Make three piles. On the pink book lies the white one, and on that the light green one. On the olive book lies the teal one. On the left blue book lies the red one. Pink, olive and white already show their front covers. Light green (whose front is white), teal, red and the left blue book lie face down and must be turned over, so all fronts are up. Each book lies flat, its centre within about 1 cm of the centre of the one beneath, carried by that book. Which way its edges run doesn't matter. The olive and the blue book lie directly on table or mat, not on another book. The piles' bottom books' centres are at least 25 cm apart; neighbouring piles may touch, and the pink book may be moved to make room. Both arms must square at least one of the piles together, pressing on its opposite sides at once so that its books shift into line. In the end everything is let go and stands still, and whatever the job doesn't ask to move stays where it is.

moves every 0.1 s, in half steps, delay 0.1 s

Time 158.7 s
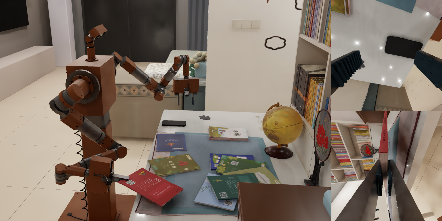C520 R463701583598517496483599501006e446695639 L536684787501600500401501485088e495667821 E500552

hold
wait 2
R502498498e500500500
R505498491e498502500
R508498483498500500495e494504499
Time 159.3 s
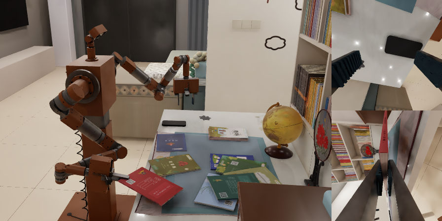C520 R463700583598517496483599501006e446695638 L536684787501600500401501485088e495667821 E500552

R513494474496500498495e492506499
R516490468496500498495e490506497
R522488465496500500495e488508497
R530484460494500499495e484508500
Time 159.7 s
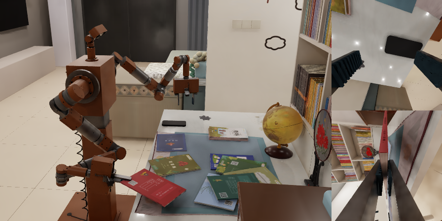C520 R467698577599517495483599499006e445696638 L536684787501600500401501485088e495667821 E500552

R536480460494500497495e480510498
R540476463e478512499
R548470466496498496495e475514497
R555466472494496497495e471514495
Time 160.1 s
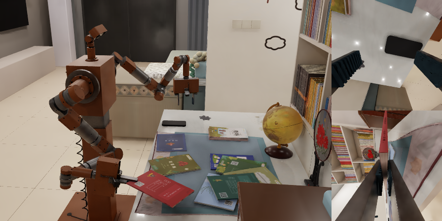C520 R475694568599515494485599495006e440698637 L536684787501600500401501485088e495667821 E500552

R560464479496494496495e469516495
R565460488496494496495e467516496
R570460500498492496495e466516498
R572462514500490496495e464516498
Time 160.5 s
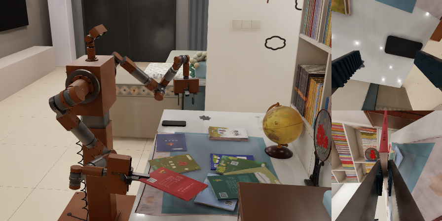C520 R488686563599512497488599492006e434702637 L536684787501600500401501485088e495667821 E500552

R575462526500490496495e462514500
R575464538500490496495e460514501
R574466550502490496495e460514503
R569474560502488496495e460512501
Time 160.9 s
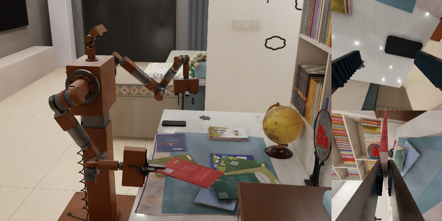C520 R505678569600508503492599492006e426705636 L536684787501600500401501485088e495667821 E500552

R564478569504488498495e460512499
R561480578504488498495e459512497
R552486581504488498495e461510496
R544492584504486500495e463510496
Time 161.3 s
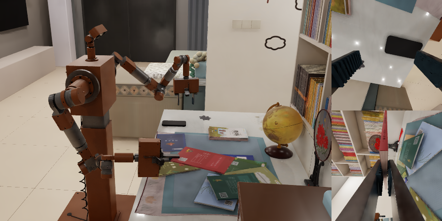C520 R519673583599506512495600494006e417707637 L536684787501600500401501485088e495667821 E500552

R538494582504488500495e467508496
R531496579506490499495e468506498
R523500574506490499495e471506497
R517502564504492502495e476504499
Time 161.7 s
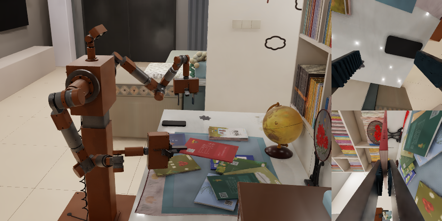C520 R527672600598504520496600498006e410709636 L536684787501600500401501485088e495667821 E500552

R512502555502492502495e482504498
R507500540e486502498
R504500522e490502499
R501500508e496500500
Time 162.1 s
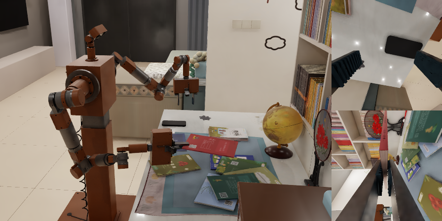C520 R529672610597505524495600499006e406709636 L536684787501600500401501485088e495667821 E500552

hold
hold
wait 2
R500500500458498489495
R500500500415496478495
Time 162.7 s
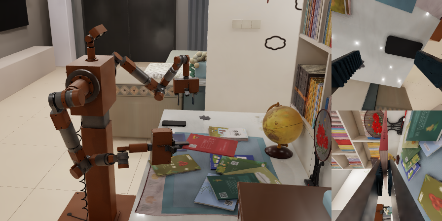C520 R529672611597504524497600492006e405710634 L536684787501600500401501485088e495667821 E500552

R498504502403496477495
R498504502403496477495
R498504500401496477495
R498504498401496477495
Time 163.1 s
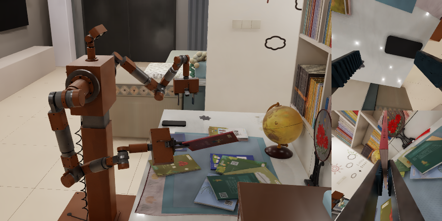C520 R529672610597504524515568428006e398713617 L536684787501600500401501485088e495667821 E500552

R500504500403496477495
R500504502403496477495
R498504502403496477495
R498502498401496477495
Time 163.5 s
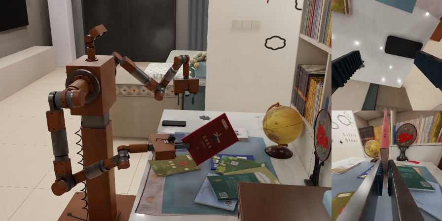C520 R530672610597504524524496403006e393713595 L536684787501600500401501485088e495667821 E500552

R498502500401496477495
R500502500403496477495
R500500500403496477495
R498500500401496477495
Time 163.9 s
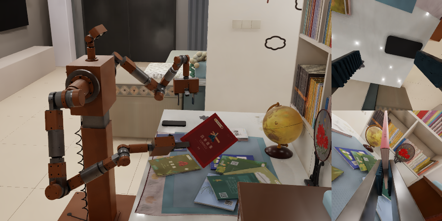C520 R530672610597505524520427435006e392707573 L536684787501600500401501485088e495667821 E500552

R498500500403496477495
R500500500403496475495
R500500500446498486495
R500500500490498499495
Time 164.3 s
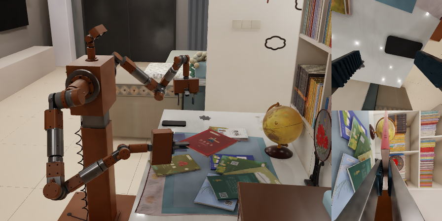C520 R530673610597505524505400498006e394700557 L536684787501600500401501485088e495667821 E500552

hold
hold
hold
hold
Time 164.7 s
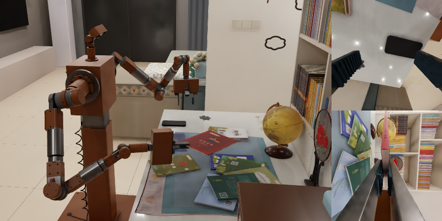C520 R530672610597505524505400501006e395699556 L536684787501600500401501485088e495667821 E500552

R499510522498498502495e503508512
R495538583495486509495e520522534
R484566659490470515495e541534560
R464574724484458518495e558540580
R436564761478446515495e569540595
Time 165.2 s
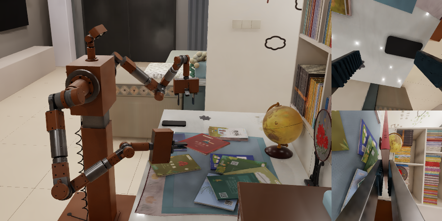C520 R527683634591516538513401509006e401704564 L536684787501600500401501485088e496667820 E500552

R409544770477438507495e570532601
R394524744478440501495e565522593
R401512687479450496495e553512574
R433502613487468495495e534506548
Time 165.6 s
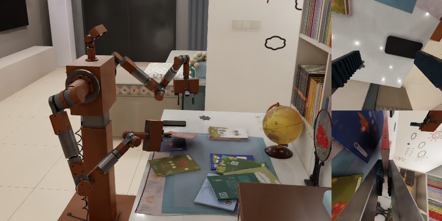C520 R507693687566530568509406533006e414710583 L536684787501600500401501485088e496667820 E500552

R475498541496488498495e512502519
R497498506
hold
hold
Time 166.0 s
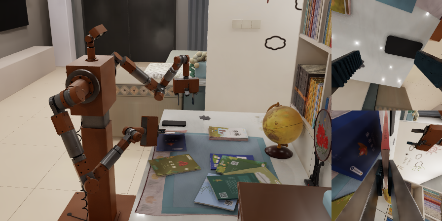C520 R501693697559532574505407537006e418711588 L536684787501600500401501485088e495667821 E500552

hold
R500512498
R502524496
R502518498
R502518496
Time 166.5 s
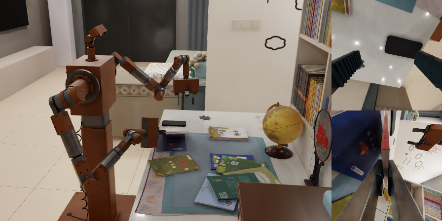C520 R502696697560532574504407537006e417711587 L536684787501600500401501485088e495667821 E500552

R502524496
R500518498
R497512494503502506517
R497512492503504510517
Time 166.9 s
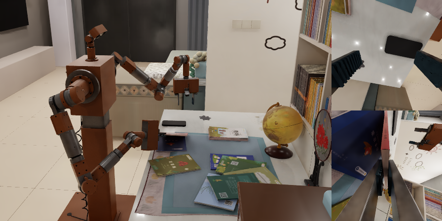C520 R502698696560531574505407536008e415711585 L536684787501600500401501485088e495667821 E500552

R497512492503504510527
R499510494503504510517
R499512494501504512525
R499510494501502512517
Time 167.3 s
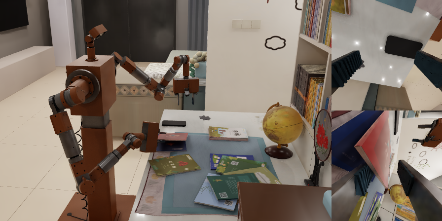C520 R501702694559535572513407534043e413711586 L536684787501600500401501485088e495667821 E500552

R502510496503502510525
R504512496503504510517
R504512496503504510525
R504510498503504510517
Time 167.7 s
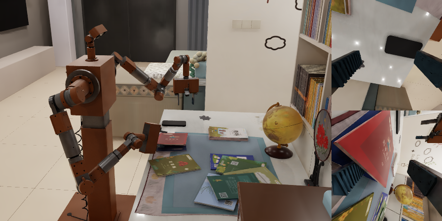C520 R502704693558538572521408532076e413711587 L536684787501600500401501485088e495667821 E500552

R497506492501502506508
R488502487
R486500485
R488502483
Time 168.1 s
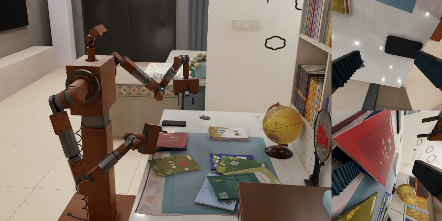C520 R500705692558539572525408531088e411712587 L536684787501600500401501485088e495667821 E500552

R488502483
R486502483
R488490487
R493478489
